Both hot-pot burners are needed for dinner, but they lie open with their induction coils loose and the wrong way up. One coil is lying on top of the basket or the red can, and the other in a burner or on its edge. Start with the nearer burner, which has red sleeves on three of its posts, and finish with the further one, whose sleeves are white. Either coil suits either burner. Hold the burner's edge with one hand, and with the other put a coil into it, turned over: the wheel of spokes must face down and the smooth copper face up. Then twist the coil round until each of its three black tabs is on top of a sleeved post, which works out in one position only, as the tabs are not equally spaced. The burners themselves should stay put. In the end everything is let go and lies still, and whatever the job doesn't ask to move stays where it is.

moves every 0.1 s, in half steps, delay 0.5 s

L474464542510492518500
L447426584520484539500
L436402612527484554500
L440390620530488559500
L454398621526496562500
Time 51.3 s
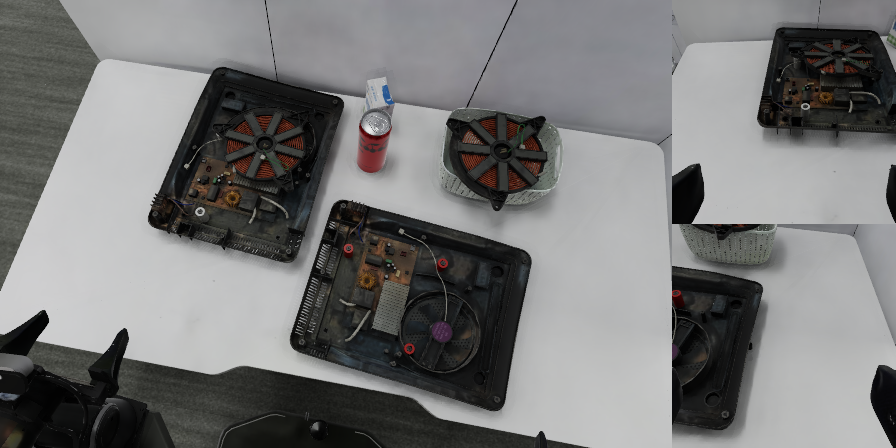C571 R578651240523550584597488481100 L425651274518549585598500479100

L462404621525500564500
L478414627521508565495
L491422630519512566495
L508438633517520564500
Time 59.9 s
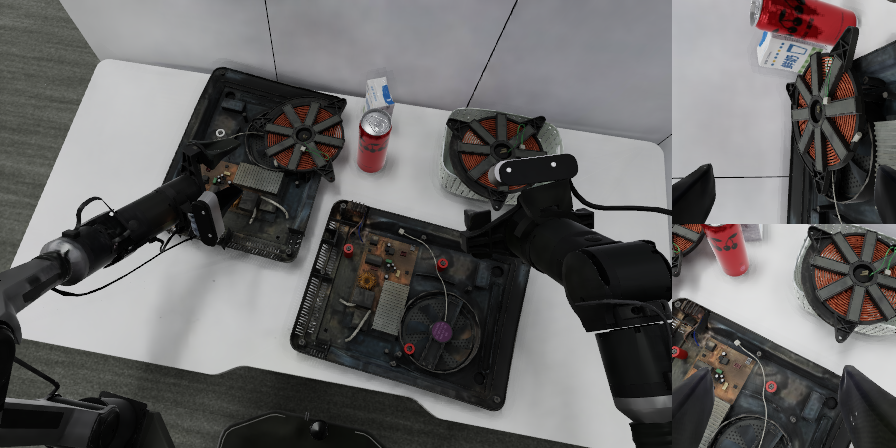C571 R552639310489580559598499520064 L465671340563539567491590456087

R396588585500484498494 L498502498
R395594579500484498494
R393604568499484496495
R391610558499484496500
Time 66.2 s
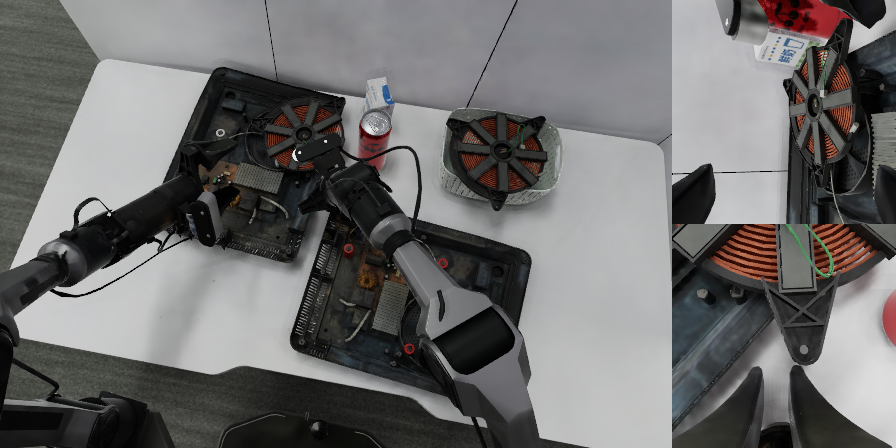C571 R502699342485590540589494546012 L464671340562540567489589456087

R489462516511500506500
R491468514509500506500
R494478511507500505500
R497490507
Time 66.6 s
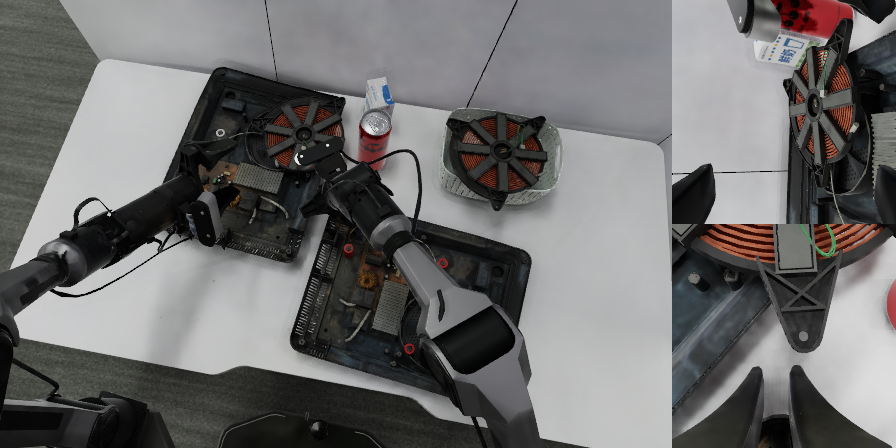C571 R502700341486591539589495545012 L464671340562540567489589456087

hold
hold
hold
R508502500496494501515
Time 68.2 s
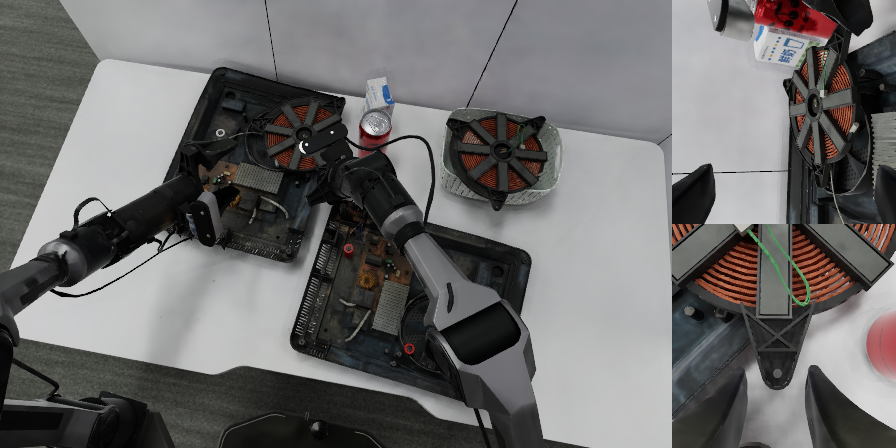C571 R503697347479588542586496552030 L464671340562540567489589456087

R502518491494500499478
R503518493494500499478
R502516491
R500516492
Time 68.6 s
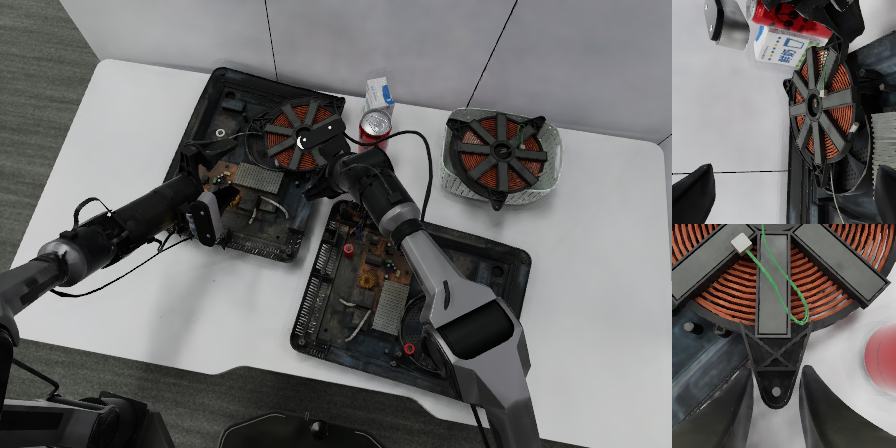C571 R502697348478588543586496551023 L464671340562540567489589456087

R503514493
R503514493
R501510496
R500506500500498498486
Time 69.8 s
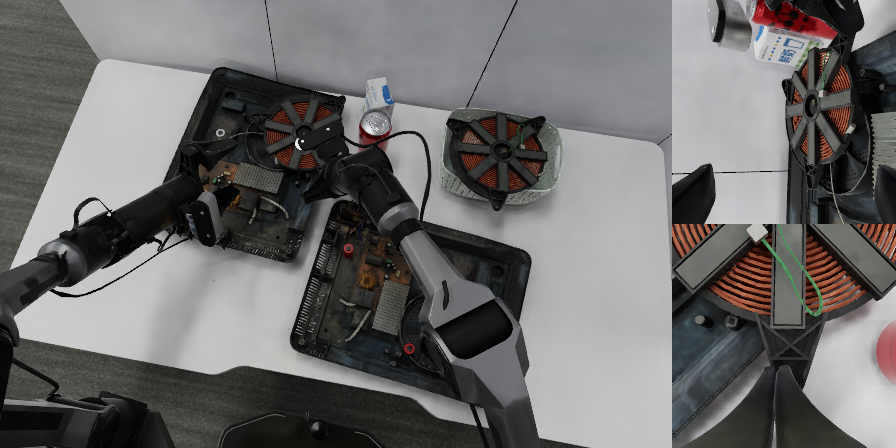C571 R501697347478589540585498552000 L464671340562540567489589456087

R502488512511502506508
R502492512513500506500
R495494507514500508500
R495492505514500508500
R495490505509500506500
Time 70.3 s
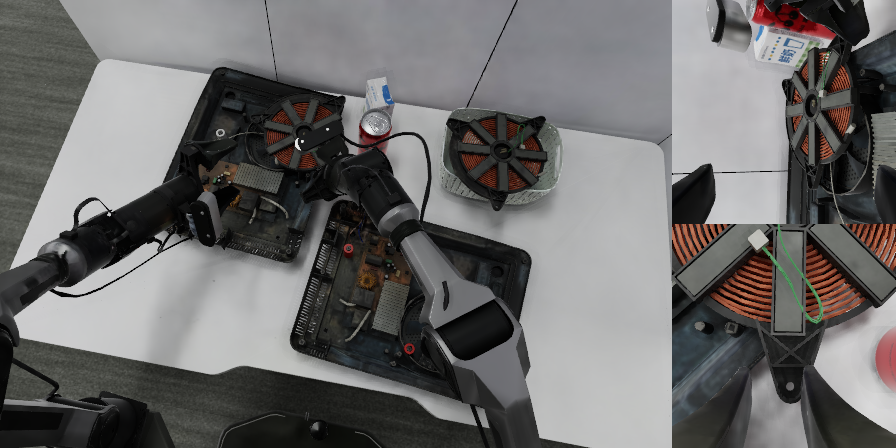C571 R501697348476588542585498552029 L464671340562540567489589456087

R493488505507500505500
R495488505505500505500
R495488505505500505500
R493488505505500505500
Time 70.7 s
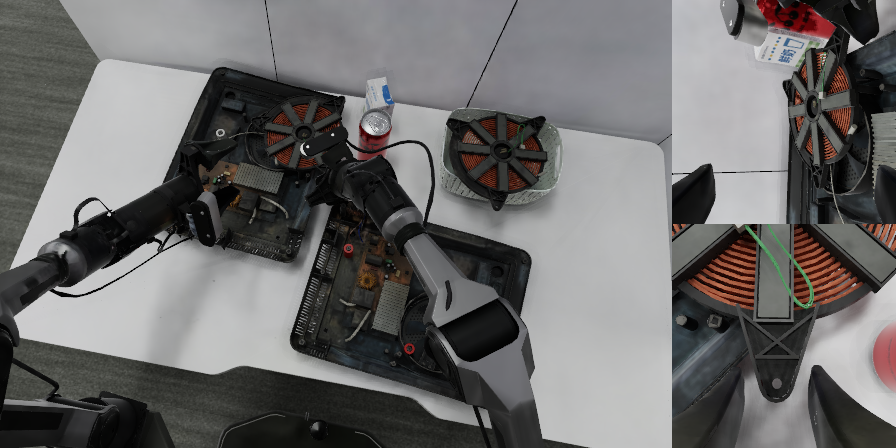C571 R502700348476586545586497552033 L464671340562540567489589456087

R494488503
R494488503
R494488503
R494488503
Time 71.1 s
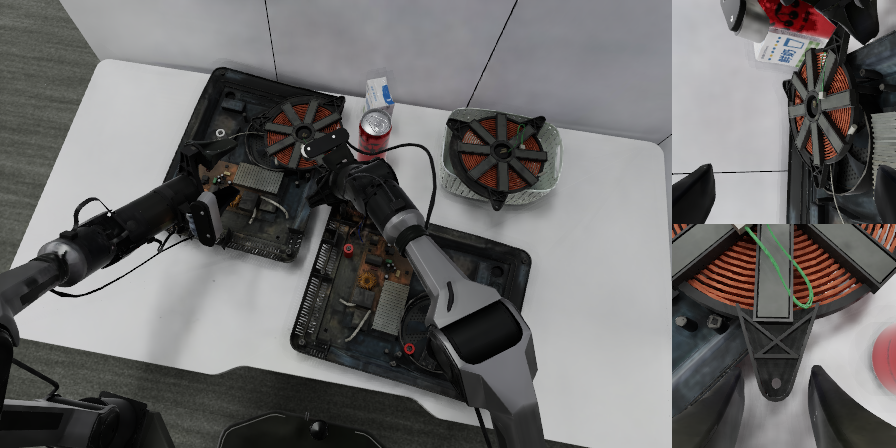C571 R502700348475585546585496552033 L464671340562540567489589456087

R493488503
R491478508507500505500
R490470512509502504500
R489462514509502506500
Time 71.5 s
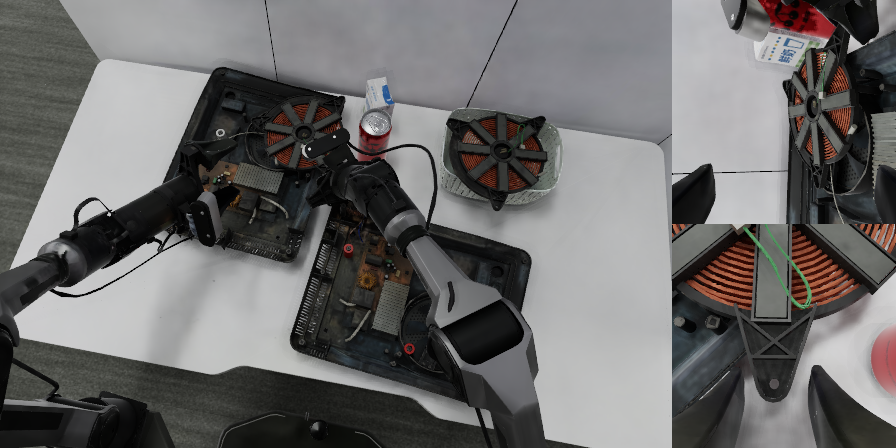C571 R502700348475585547585497552033 L464671340562540567489589456087

R487456517512502508500
R489458514509502506500
R490460510509502506500
R489462508507500505500
R491464508507500505500
R491464508507500503500
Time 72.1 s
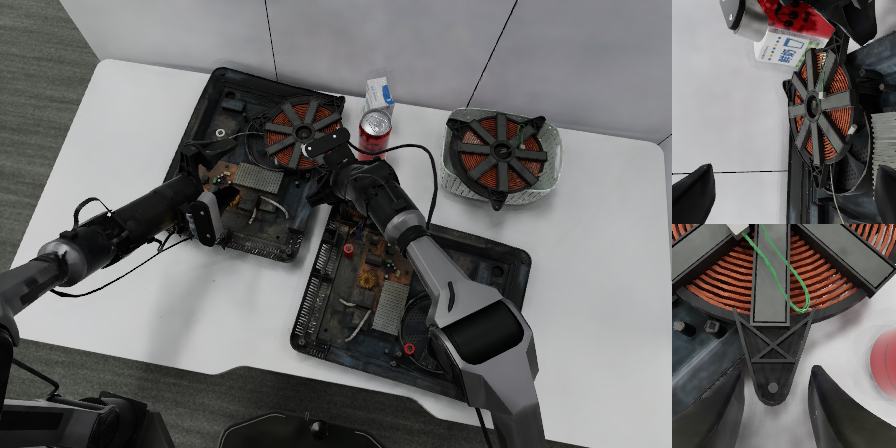C571 R502700349474584548586497552033 L464671340562540567489589456087

R491464508507500505500
R493466507507500503500
R495474505
R496482503
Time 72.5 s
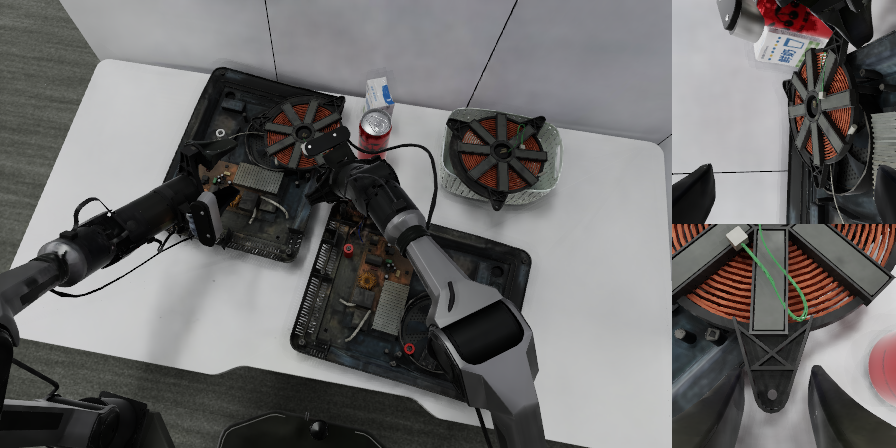C571 R502700350474583549586497551033 L464671340562540567489589456087

R498492500
hold
hold
hold
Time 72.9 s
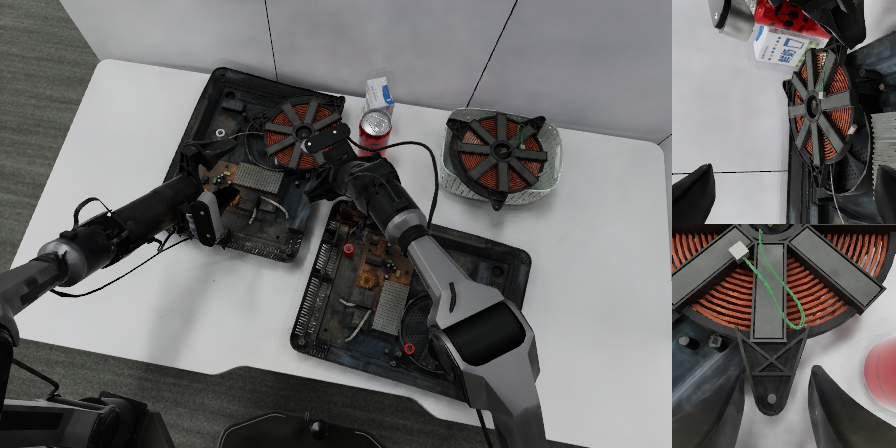C571 R501696351473582551586497551033 L464671340562540567489589456087

R499510494498500498500
R500518492495498497500
R502524489493498497494
R503532485491498496494
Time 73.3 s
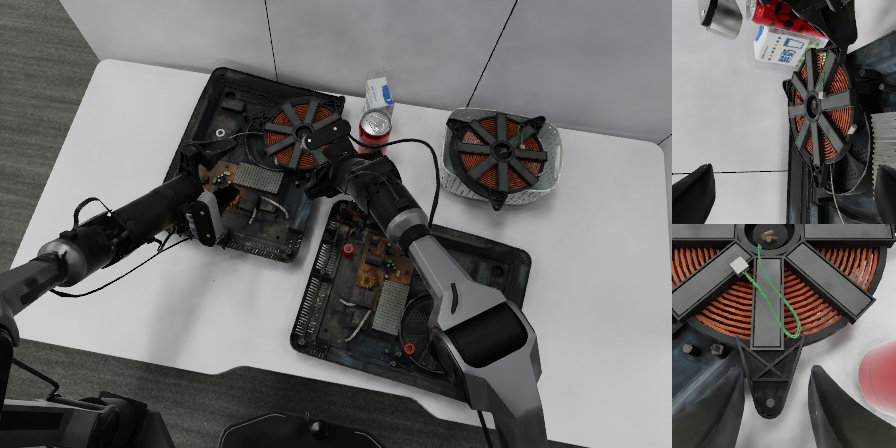C571 R501695351473581552586496551033 L464671340562540567489589456087

R504530487491498496500
R504530487491498496500
R504528487493498497500
R502524489493498497500
R502524489493498497500
R502520491
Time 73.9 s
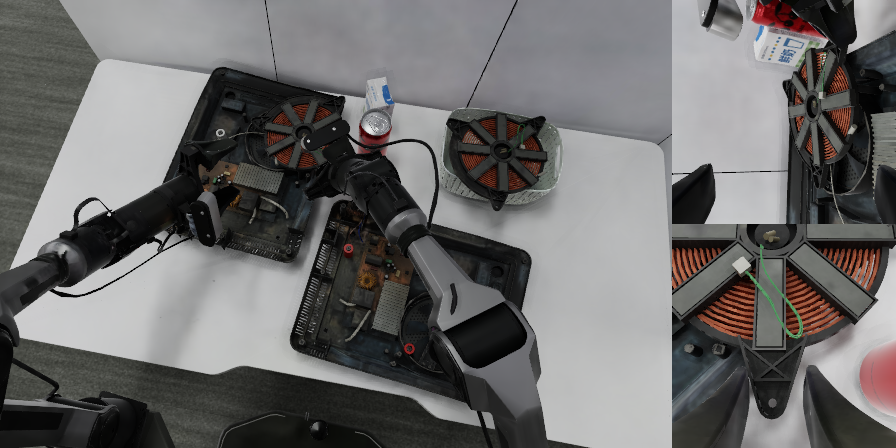C571 R501695351473581551586496551028 L464671340562540567489589456087

R503516493
R503510495
R502506498
hold
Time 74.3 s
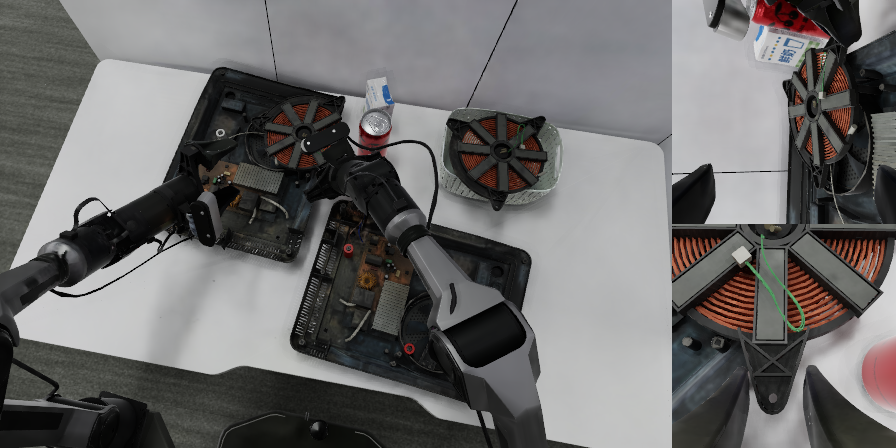C571 R501697350474582550586496552028 L464671340562540567489589456087

hold
hold
R500498500500502500482
R500498500500502500482
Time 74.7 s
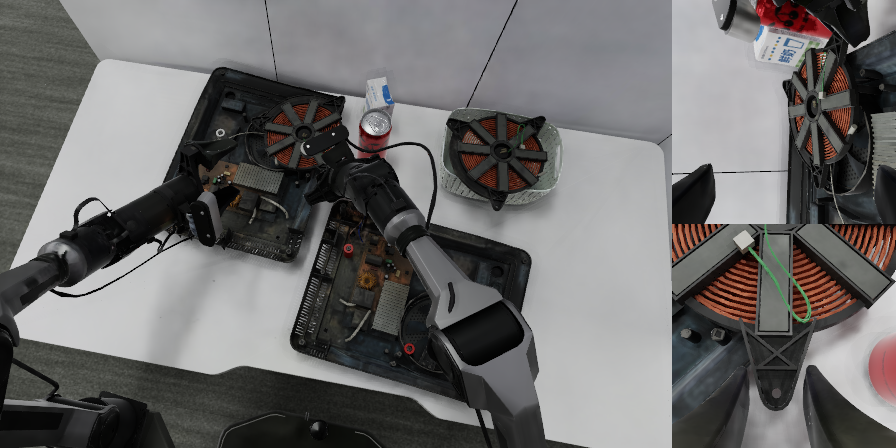C571 R502699349474584548585496552028 L464671340562540567489589456087

R500498500500502500488
R500498500500500500488
R500500500500500500488
hold
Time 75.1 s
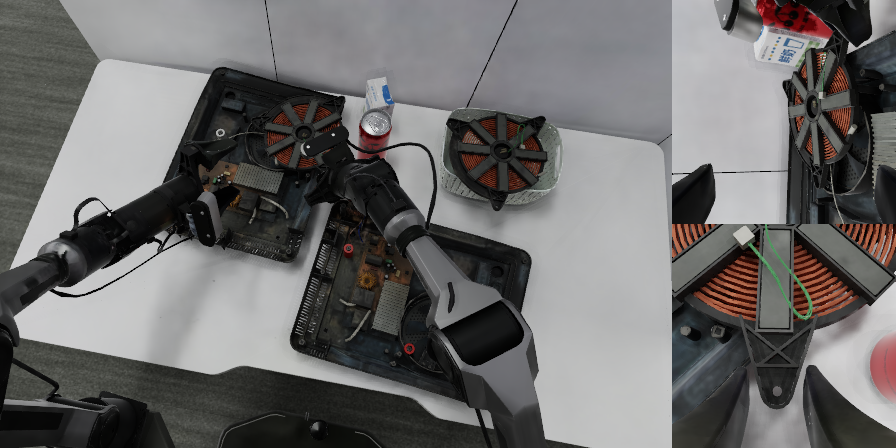C571 R502699349474584548585497552023 L464671340562540567489589456087

R502490498498500498490
R504480497493500497490
R502472500493500497490 L509502502501504496500
R501462504495500497490 L517502505502508489500
R500460510497500496490 L530512527505512483500
R499454515 L540518549508516476500
R496446519 L541524565511516471500
R495438525509498502490 L538524568512516469500
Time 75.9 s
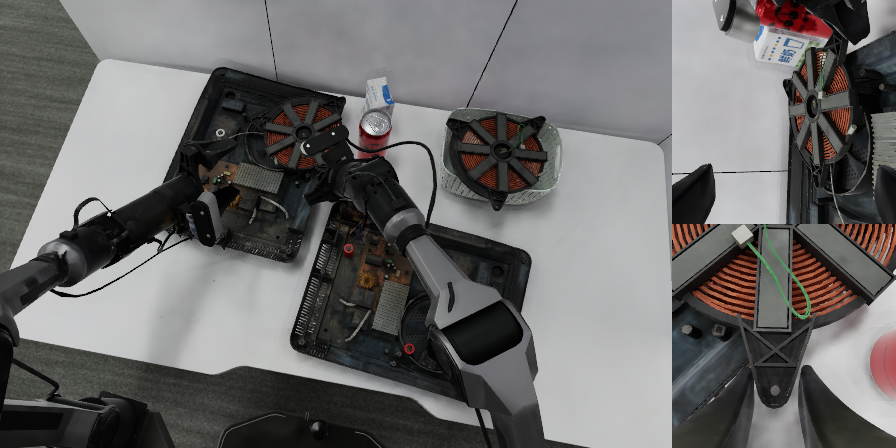C571 R502698348475586545586498551023 L464671340562540567489589456087

R495444525511498504490 L527530564513512471500
R494450524513498506490 L518536562513510475500
R494456522513498506490 L510524543511506484500
R494460520513498506490 L505508526508502490500
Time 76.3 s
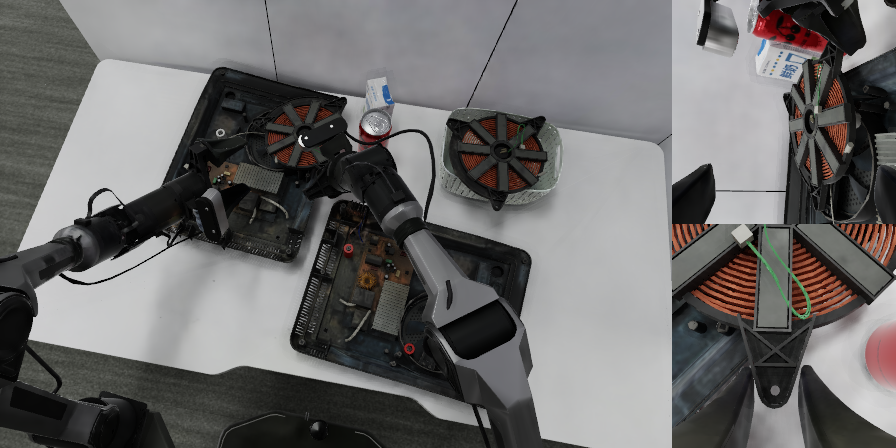C571 R502695348478589541586498551023 L469676345571533563495590458087

R494460520513498506490 L502494512505500495500
R494460520513498506490 L502492508
R494462520513498504490 L502494508
R495468515511498504490 L502492508
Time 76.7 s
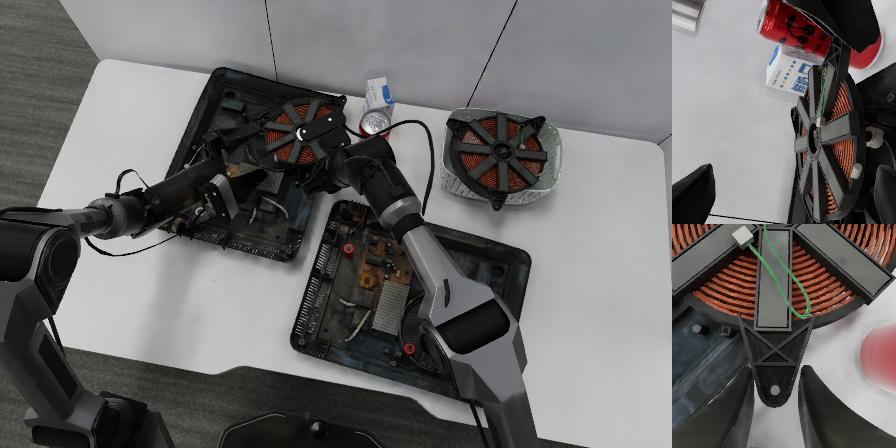C571 R502693349478589540586498551023 L472682353577522559504592461087

R498476511507500503490 L499494506
R499486506
R500494502
hold
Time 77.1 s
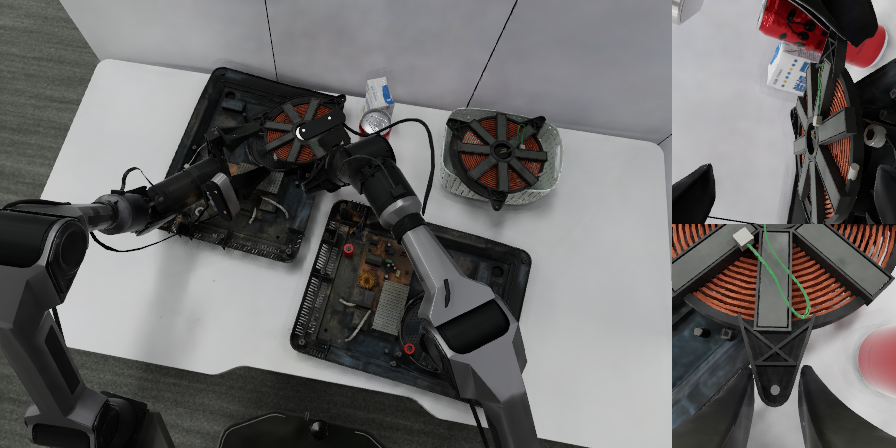C571 R501691350477588541585498552023 L473683355578519559506592462087

R504506497
R504504497
R504504497
R502504498
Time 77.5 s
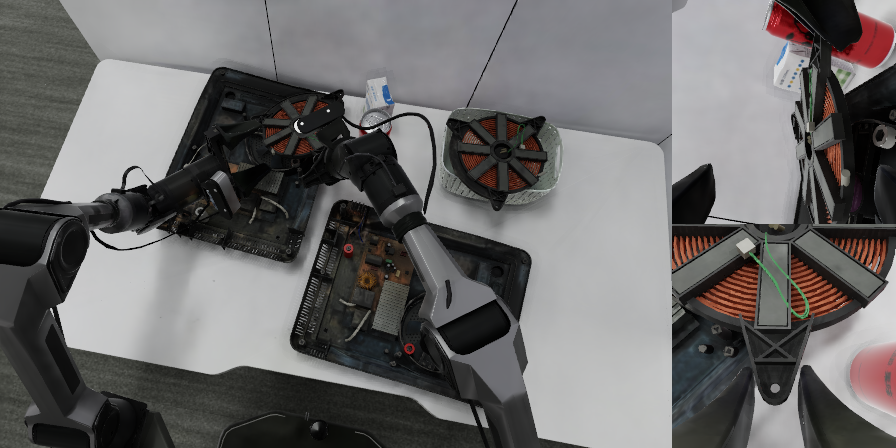C571 R501688352476586545585497552022 L473682355578518559507593463087

R502504498
R502504498
R502504498
R502504498
R502504498
R502504498
R502504498
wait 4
L505510513495492505500
L509518527490482510500
L516520531490482510500
L528520527489486508500
L531514524495494505500
L533516524495498505500
L532518526
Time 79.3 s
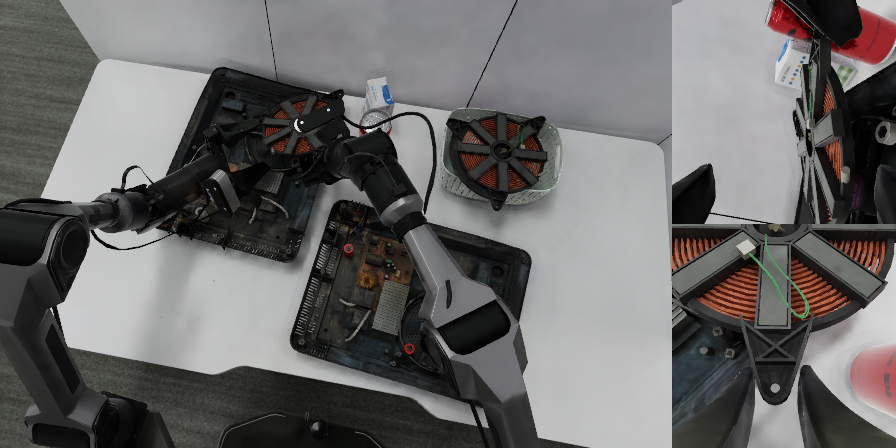C571 R500688351476586544585497552022 L472682357577518561507593463087

L534518526
L528512519496498501500
L523506512498500500500
L515504505
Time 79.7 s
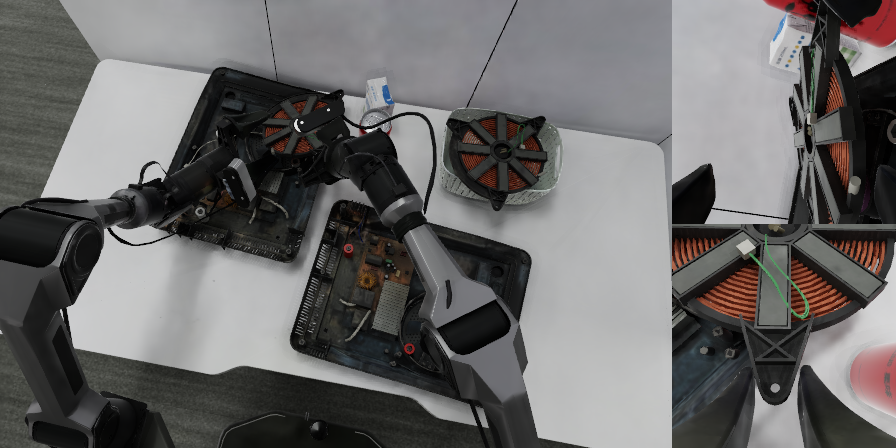C571 R500688351476586544585497552022 L476684362572523566507592461087

L509506502
R500498502502500502490 L506506499496500501485
R500494502 L504506497496500501485
R499488506 L504504497496500501474
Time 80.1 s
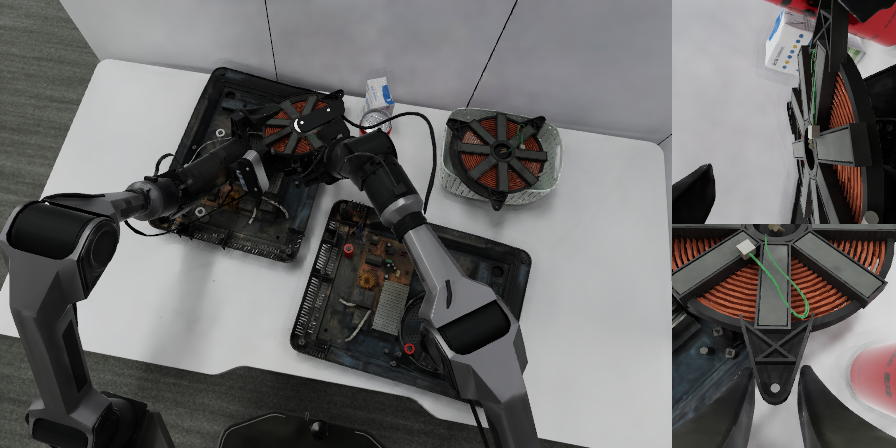C571 R500688351476586544585497552022 L481686366572523566506592461087

R496484509507498503490 L502498498498498500481
R496480511507498503490 L500494498500498500472
R494480511509498502490 L500490498502500500481
R492478514509498502490 L498486500502500500472
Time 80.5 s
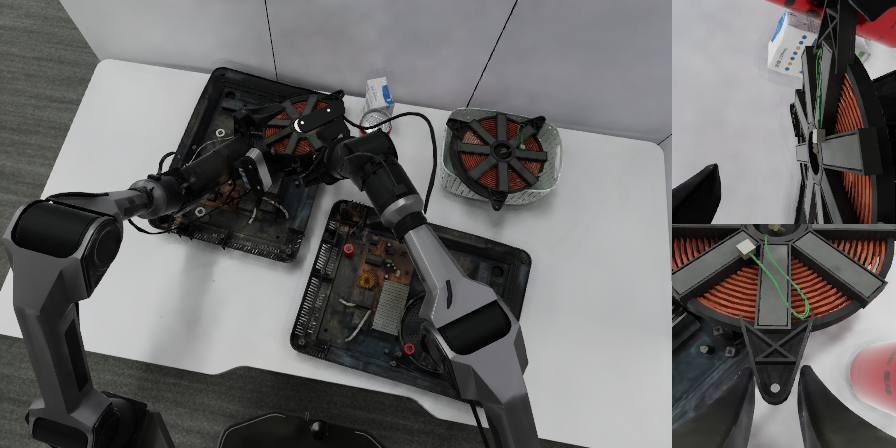C571 R501688351476586544585497552022 L482686367572523566506592461077

R492480514509498502490 L498482500502500498480
R494484511508498500490 L498482500504500497472
R493492507506496501490 L498482500504500497480
R493494507506496501490 L502486498504502499486
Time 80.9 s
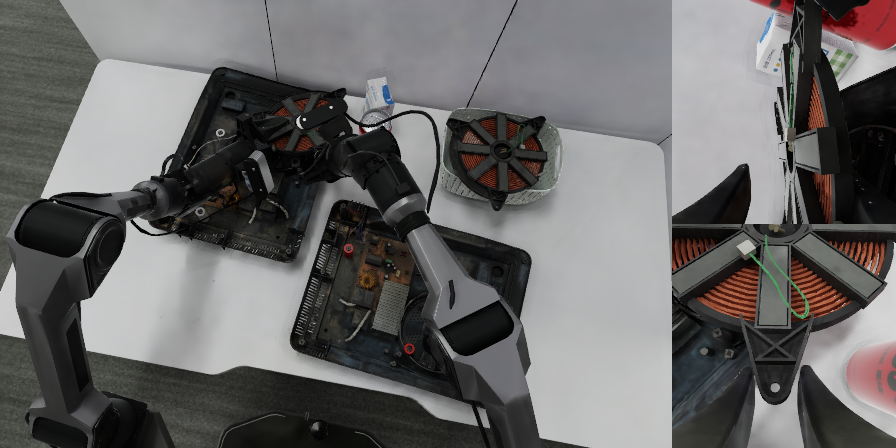C571 R501686352475586545586498551022 L482688366572526565505591459037

R494494509506496501490 L502486498504502499486
R494494509506496501490 L502486498504502499486
R494494509506496501490 L502486498
R493494507506498501490 L502488498
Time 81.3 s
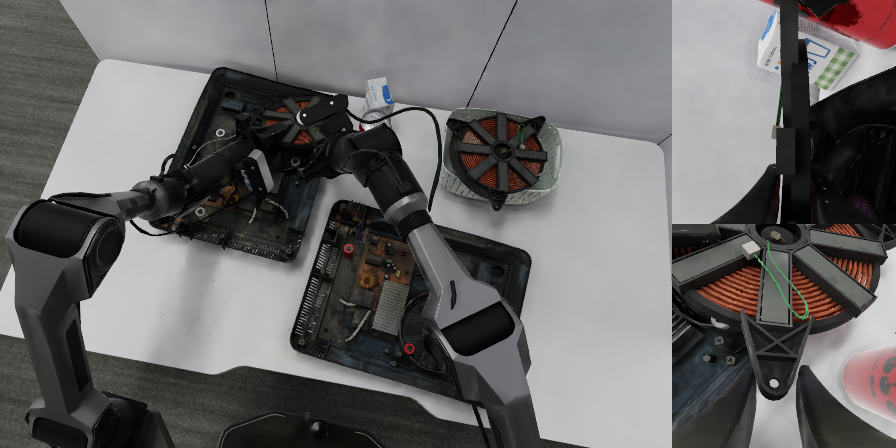C571 R501684352474585546586498551020 L482688366571525565506591458014

R495494507 L502488498
R497496505 L504492497
L504494497
L504496497
L504498497
